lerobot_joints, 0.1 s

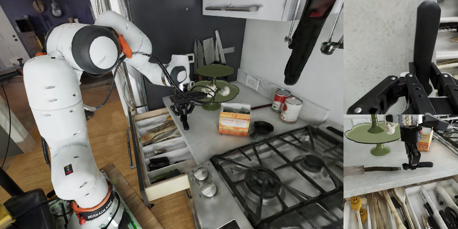R joints -9 10 20 -121 -7 128 -47, 538 87 40, -8 -7 -99, -87 48 4, 26. Camera 28 -482 592, 50 66 -56, 75 -65 -10
{"j1.pos": -9.1, "j2.pos": 10.4, "j3.pos": 19.9, "j4.pos": -121.5, "j5.pos": -7.4, "j6.pos": 127.8, "j7.pos": -46.5, "grip.pos": 29}

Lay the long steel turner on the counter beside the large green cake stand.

{"j1.pos": -8.8, "j2.pos": 12.2, "j3.pos": 19.4, "j4.pos": -121.3, "j5.pos": -9.7, "j6.pos": 130.5, "j7.pos": -46.0, "grip.pos": 0}
